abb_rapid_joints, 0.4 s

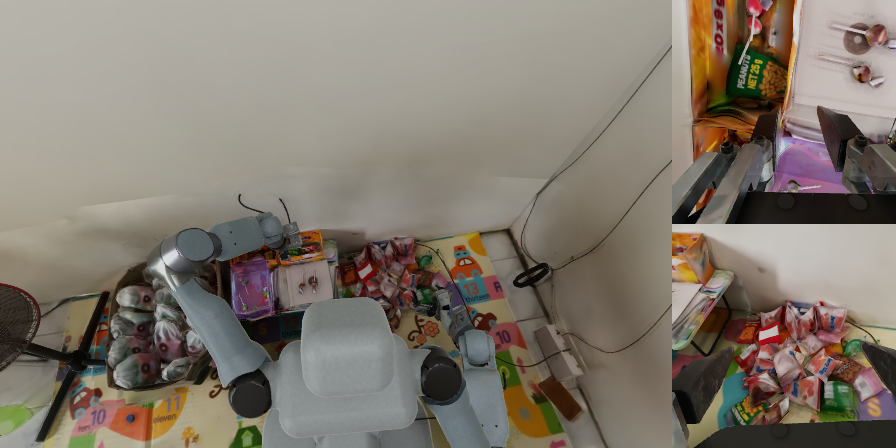R joints -122 68 69 136 27 -27 -30, 303 -311 386, 78 26 -57, 32 -95 0, 101. L joints 119 63 -55 -96 -81 28 25, 496 178 350, 11 -9 -99, -97 -25 -8, 30. Camera -86 18 1635, 48 -3 -88, -8 -100 -1
T_ROB_R: MoveAbsJ [-122.0,67.7,69.5,136.4,27.5,-27.1,-30.3], vmax, fine, tool0;
T_ROB_R: g_MoveTo 101.4;
T_ROB_L: MoveAbsJ [119.5,63.4,-55.0,-96.4,-80.7,27.9,24.9], vmax, fine, tool0;
T_ROB_L: g_MoveTo 30.4;

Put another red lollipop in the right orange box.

T_ROB_L: MoveAbsJ [113.9,56.5,-47.4,-102.8,-82.9,23.7,23.1], vmax, fine, tool0;
T_ROB_L: g_MoveTo 30.9;
